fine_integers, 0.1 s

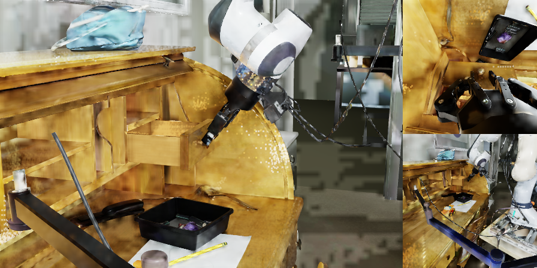R 601 -129 216, 60 7 -79, -27 95 -12, 37. Camera -77 824 468, 58 -79 -21, -80 -59 0
60081,-12867,21559,-3928,24564,-356,3691

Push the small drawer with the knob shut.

63481,-11987,21464,-3953,24442,-630,3614
